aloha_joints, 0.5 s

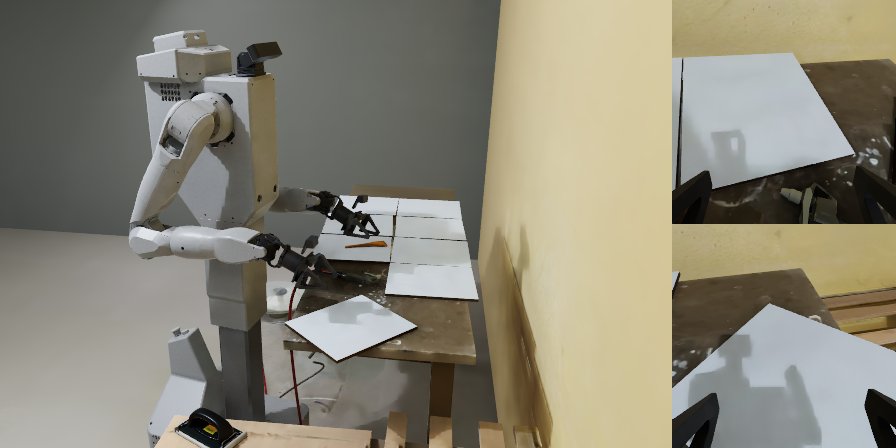R joints 31 -3 -3 125 -3 -26 0, 448 -245 127, 94 -1 -35, -1 -100 1, 89. L joints -20 16 -18 -125 26 30 -22, 474 111 147, 90 -17 -39, -11 -98 17, 89. Camera 1008 -1716 877, -32 88 -34, 94 34 0
[-0.356, 0.280, -0.311, -2.184, 0.455, 0.517, -0.376, 0.99, 0.534, -0.051, -0.046, 2.189, -0.059, -0.447, -0.002, 0.99]

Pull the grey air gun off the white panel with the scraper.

[-0.200, 0.463, -0.560, -2.202, 0.745, 0.585, -0.656, 0.99, 0.537, -0.050, -0.046, 2.184, -0.059, -0.438, -0.002, 0.99]
